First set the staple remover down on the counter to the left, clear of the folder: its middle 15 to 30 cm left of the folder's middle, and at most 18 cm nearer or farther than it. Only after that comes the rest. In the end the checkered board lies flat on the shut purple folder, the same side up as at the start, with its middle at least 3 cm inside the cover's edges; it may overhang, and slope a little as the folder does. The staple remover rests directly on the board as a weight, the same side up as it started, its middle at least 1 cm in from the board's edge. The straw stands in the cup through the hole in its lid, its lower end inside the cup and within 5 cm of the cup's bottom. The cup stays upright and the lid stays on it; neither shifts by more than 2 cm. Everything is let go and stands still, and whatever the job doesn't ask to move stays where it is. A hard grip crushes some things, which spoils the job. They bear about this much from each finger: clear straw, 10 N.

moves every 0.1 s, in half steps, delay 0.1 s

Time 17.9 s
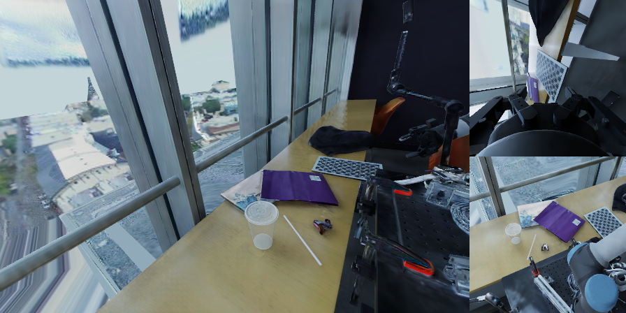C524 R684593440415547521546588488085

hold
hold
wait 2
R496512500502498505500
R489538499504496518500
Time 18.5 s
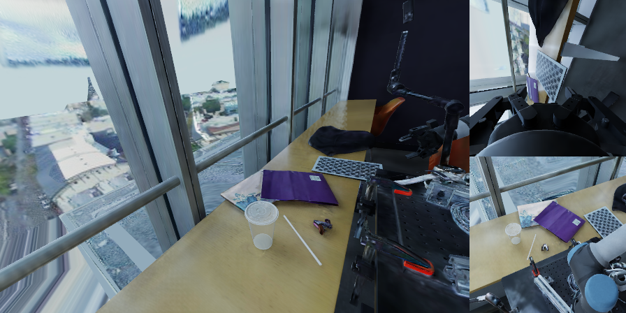C524 R684594440414547522545588488085

R480572499507494533500
R476598499511498544500
R473606499512502545500
R476596499511506540500
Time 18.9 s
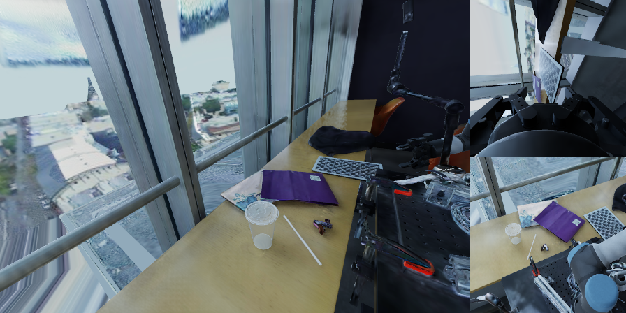C524 R681607440406528521527596494085

R483566498507504526500
R492532498502502513500
R498508499
hold
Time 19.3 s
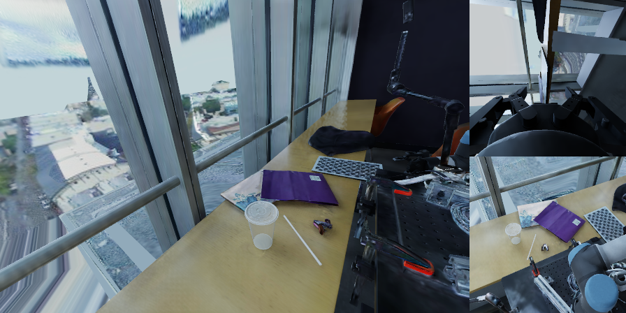C524 R678617439404512524512599497085

hold
hold
R489502503500502500460
R478502507500502500460
R469502508500500500462
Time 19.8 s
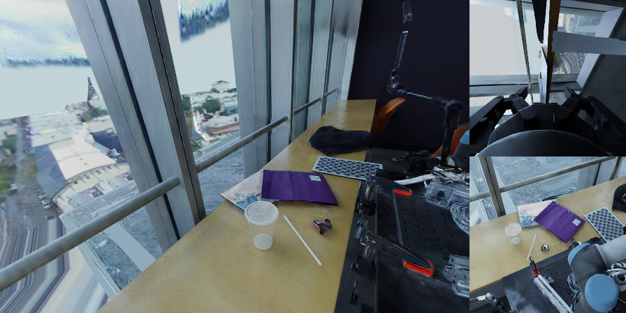C524 R677618440404512525512599497075

R468500510500498500477
R469500508500500500493
R469500508
R469500508
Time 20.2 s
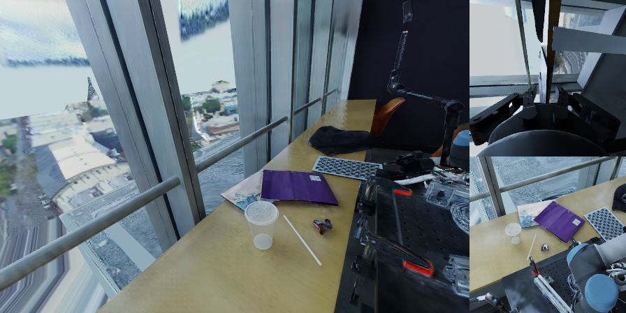C524 R672619441404512525512599497044

R466498509
R466496509
R469496508
R477494508
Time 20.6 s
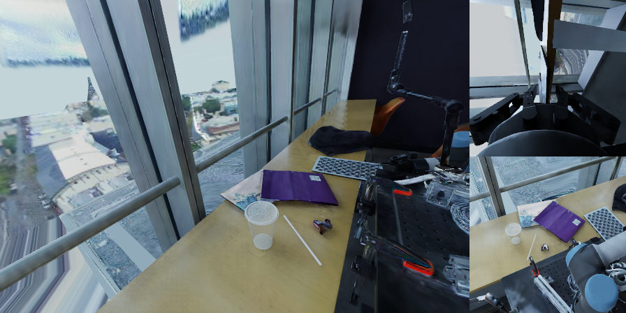C524 R666619442404512525511599496044

R484494505
R491494504501498498460
R496496503501498498460
R499496502500498500460
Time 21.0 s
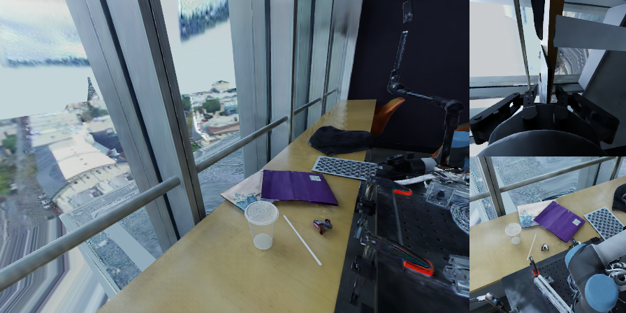C524 R664619443404512525512599496034

R499494502500500500475
R499496502500500500490
R499498502501500498490
R500498500500500500490
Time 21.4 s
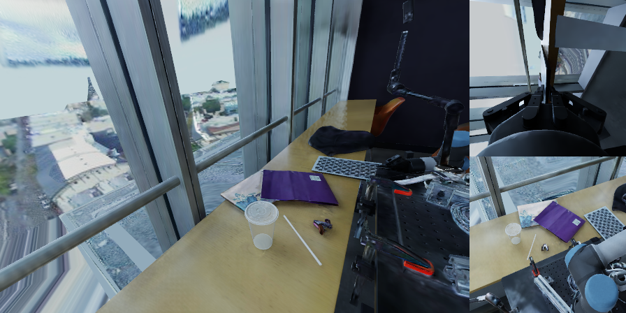C524 R664619443404512525512599497010

hold
hold
hold
hold
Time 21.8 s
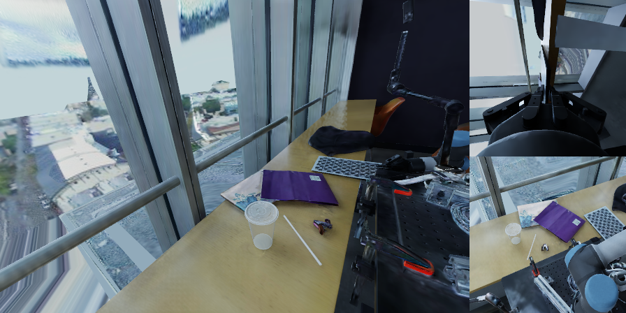C524 R663618443404512525512599497010

R500498500502504505490
R499496502504508509490
R501486503504508509490
R502478501502506505491
R503470499
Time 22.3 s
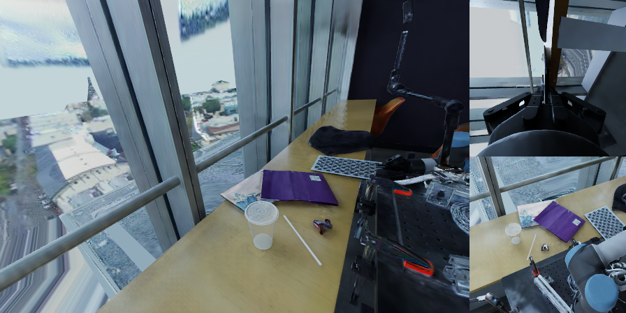C524 R663617443404508528508600498009

R503468499501504503492
R502468501
R502466501
R502466501
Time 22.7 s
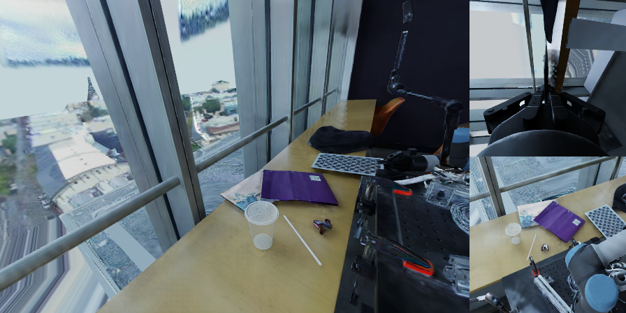C524 R663611443405506530506600498008

R502464501501500503492
R502466501
R502470501
R503482499
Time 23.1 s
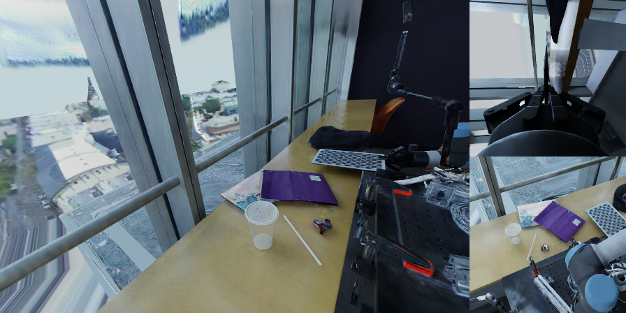C524 R663605443405505530505600498008

R503492499
hold
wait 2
R472496501500492500492
R401490500499474497492
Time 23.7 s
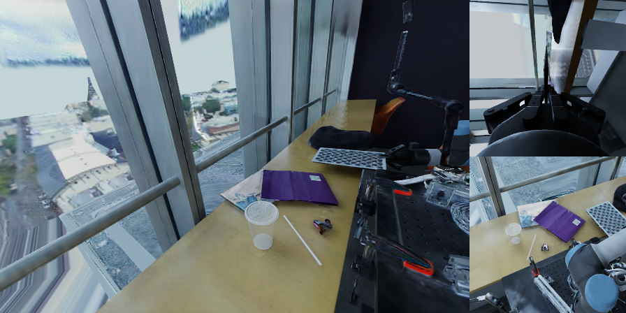C524 R663604443405505529505600499008

R309480489500450496492
R242472470499432493492
R227470448499426493492
R262474437499432493492
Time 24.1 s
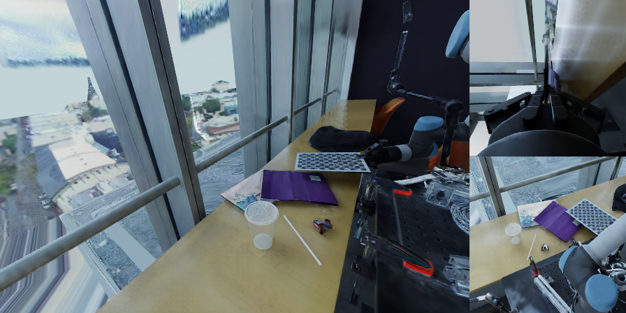C524 R630600440400508499508600500008

R337482448500454496492
R424490473501478498492
R479496493
hold
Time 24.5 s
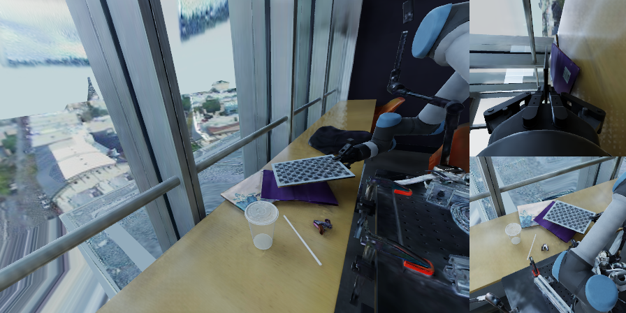C524 R603597432404510473510599502008

hold
hold
R499506502503500495492
R499510502503500490492
R500514500503500486492
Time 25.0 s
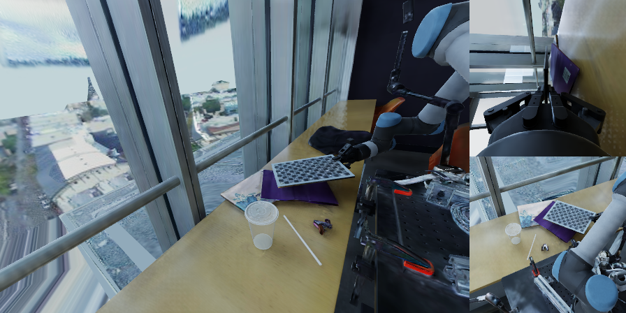C524 R603598432404512474512599503008

R500514500502500488492
R499510497502500492522
R498504499502498496522
R499500497500498500522
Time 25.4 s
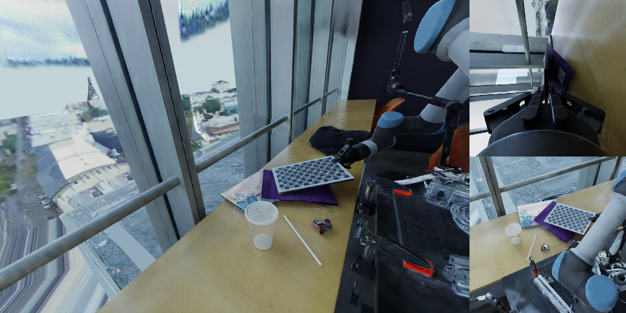C524 R603600432405519474518598505014

R498500499500500500510
hold
hold
hold
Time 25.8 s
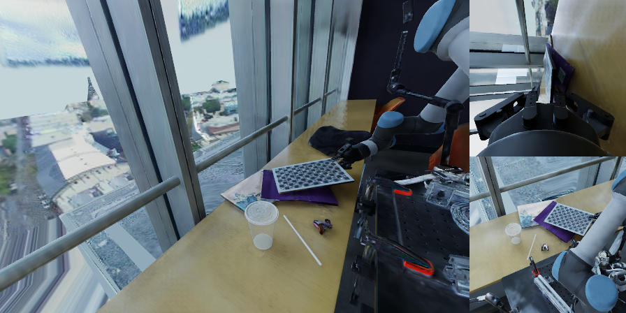C524 R603600432405519474518598505030

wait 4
R500514500501500494500
R498526499502500488500
R498536499504500484500
R496526498505500487500
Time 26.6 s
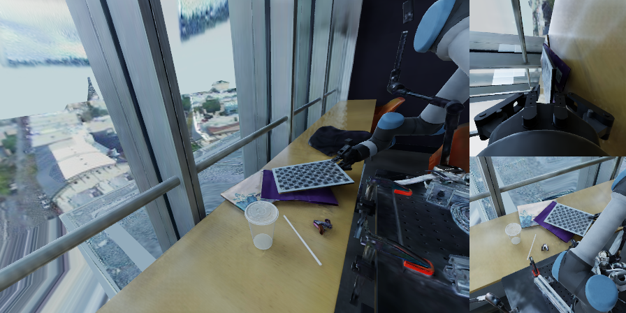C524 R603603432406524474523597506030

R498526499505500487500
R496526498503498486500
R496532498504498484500
R496524498503500486500
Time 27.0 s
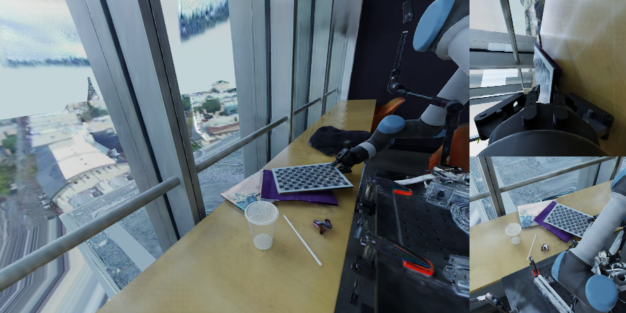C524 R603608432409532475531595509030

R509518500503500490500
R520510504501500494500
R529510509503500495500
R530512507501500494500
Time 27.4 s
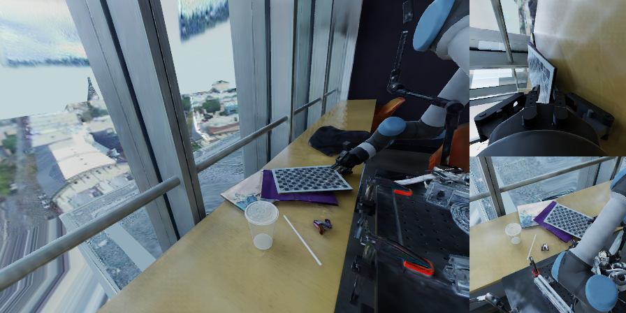C524 R605611433411538475537592510030

R523510508
R522500505
R524492506
R530484507
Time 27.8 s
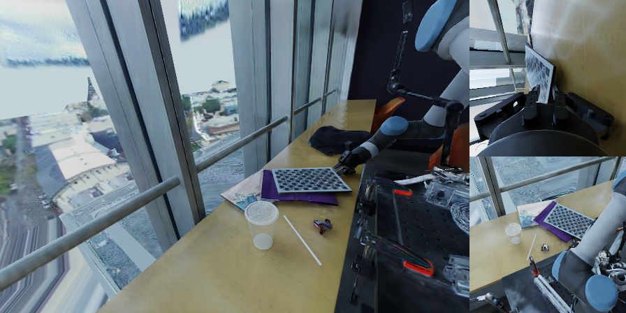C524 R609612434412540475539592511030

R529482509
R528480510
R530480511
R530480511
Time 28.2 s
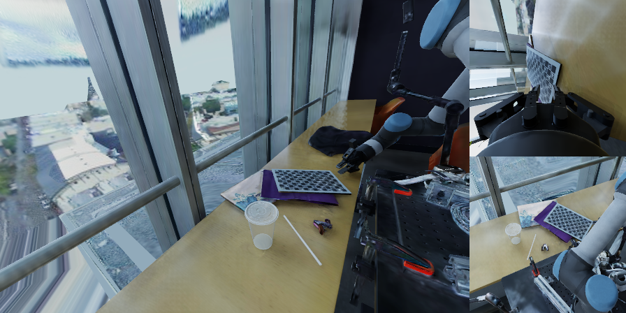C524 R614610435412540475539592510030

R523474508501500498538
R515468506501500498538
R511464506503500499536
R511464506502500501523
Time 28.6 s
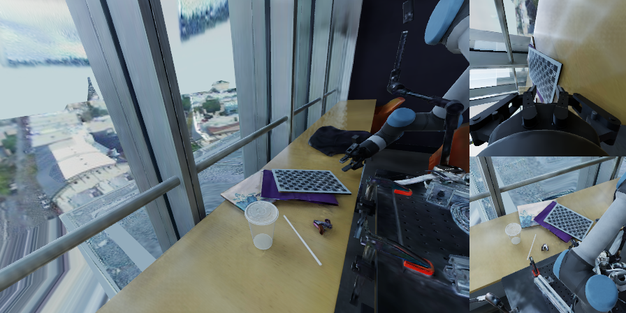C524 R617605436412541475539591511052

R510464503500500500510
R510468503
R507480504
R504490502
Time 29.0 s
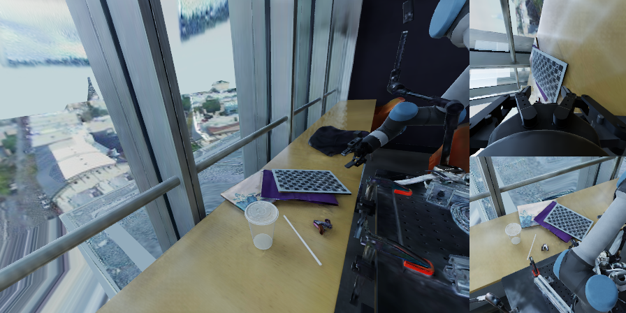C524 R618600436412540475539591510068

R501496503
R502496501
R501498503
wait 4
R520482501501502498500
R572436502498506490500
R639372494494512481500
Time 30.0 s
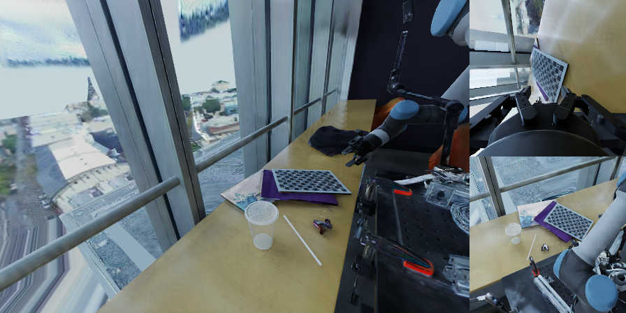C524 R621598437412541476540591510068

R698314471488518471500
R729278435485522465500
R653350445489516474500
R642350419487518473500
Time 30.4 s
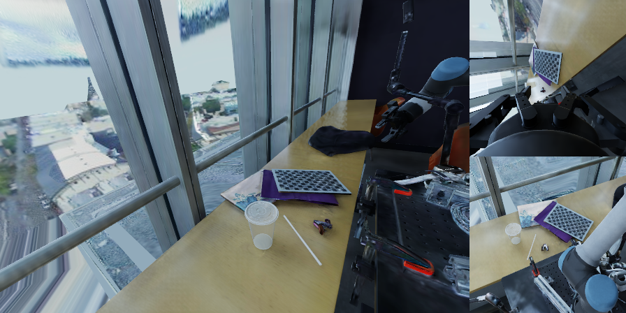C524 R654566431418555481556583500068

R636346393483520473500
R621360403485518476500
R590386403486516479500
R566408408489516483500
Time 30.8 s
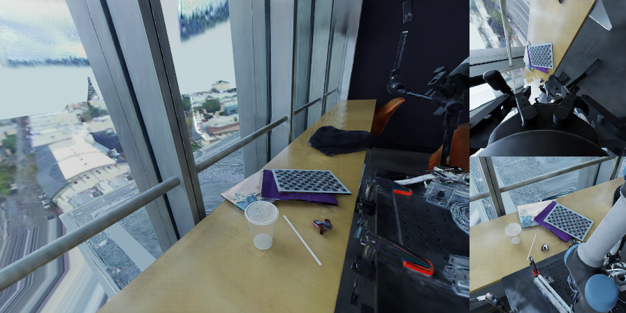C524 R676541415426565485567573486068

R567406404488516480500
R529458454493508492500
R505490487
R499502497
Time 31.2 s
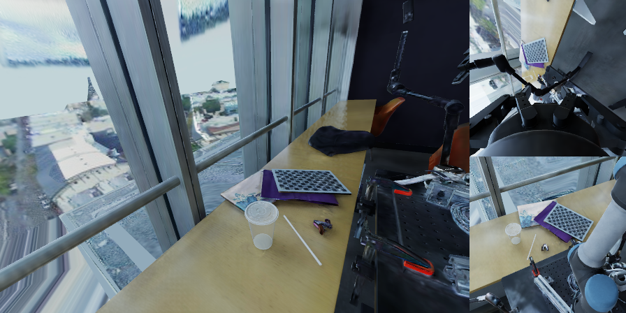C524 R685528403431571486572566477068

hold
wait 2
R488498498502498496500
R458486494504492484500
R415470485509486466500
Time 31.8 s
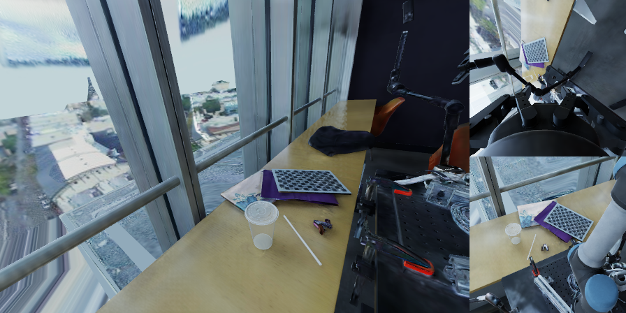C524 R683528402432572486573565478068

R378456474515480454500
R357450463524478447500
R353448452530480443500
R362450445535484446500
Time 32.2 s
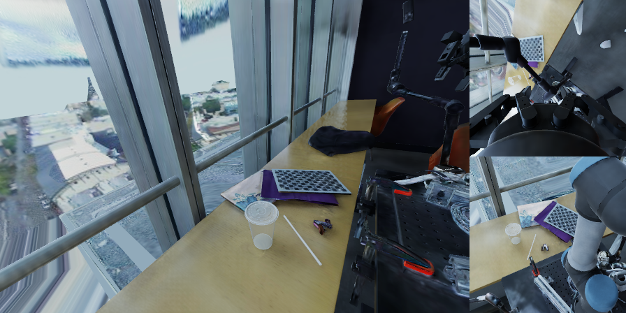C524 R662521397456589488590544493068

R383454443537488456500
R409464450533492468500
R444478466522496480500
R473490483509498491500
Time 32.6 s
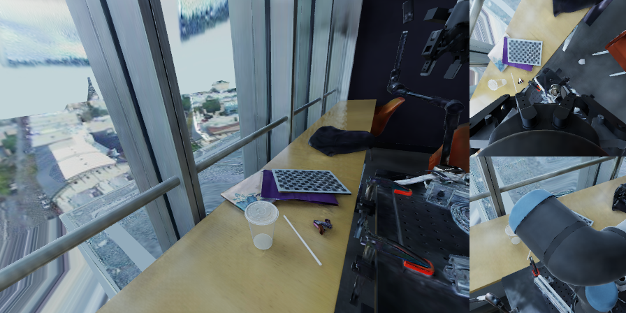C524 R643513388481598506598519506068

R493498496
hold
hold
hold
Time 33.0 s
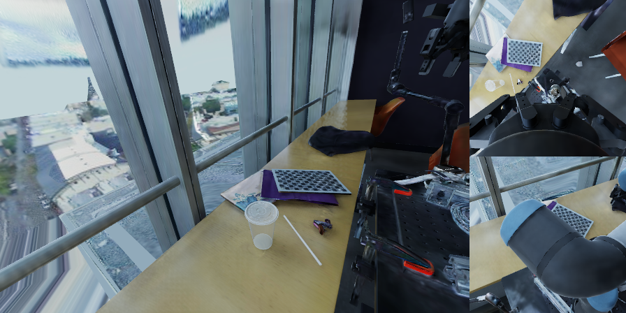C524 R641513387483598508598516507068

R495506504
R483522516498496499500
R464546530496494498500
R437574542496490495500
R413600545496490495500
R388624540494486494500
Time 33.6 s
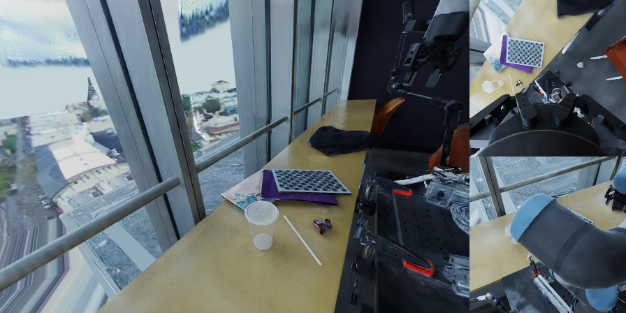C524 R633521392485599506598515511068

R364644530492484494500
R343660510493482492500
R329670485494482490500
R326676453497482489500
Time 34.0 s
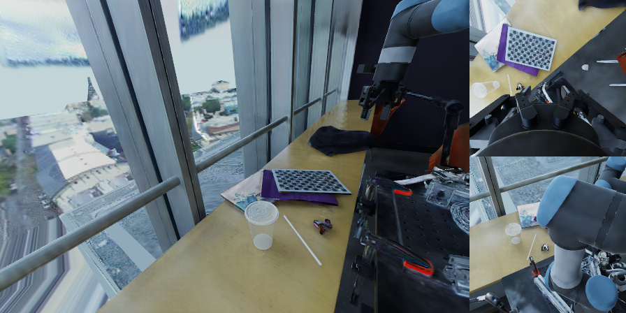C524 R609547397488599501597511520068

R331678426497482489500
R342674401498484490500
R362662384500484491500
R385646376502486492500
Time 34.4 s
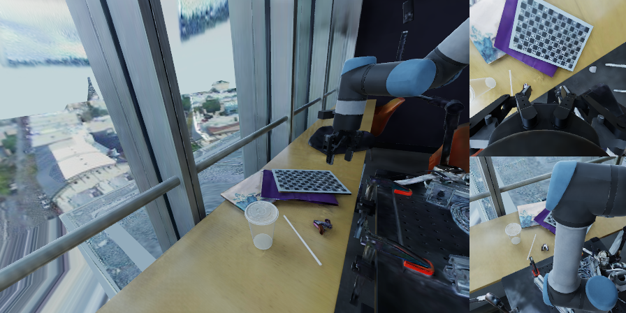C524 R579578384495600499595505530068

R411626378502486492500
R434604390501490494500
R456576411500492496500
R475548444
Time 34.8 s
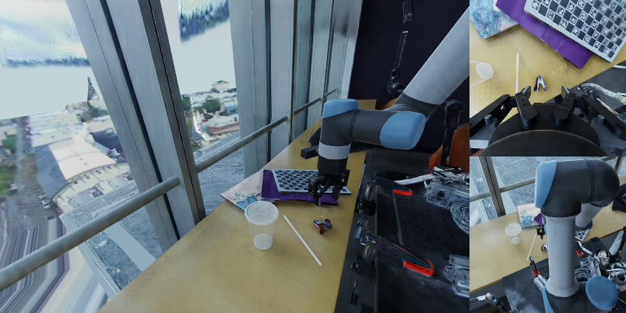C524 R563599363499600500593501538068

R491522475
R499508493
hold
hold
